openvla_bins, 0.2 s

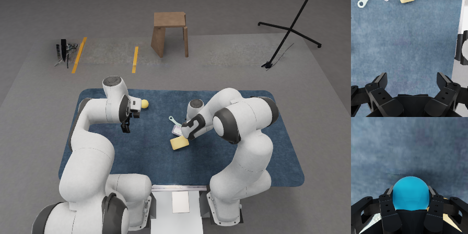R 109 98 1271, 0 52 86, 4 86 -51, 51. L -242 36 995, -1 53 85, 1 85 -53, 85. Camera 1181, 0 -52 -86

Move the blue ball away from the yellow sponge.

153 124 108 128 128 128 32 129 120 142 128 128 128 255
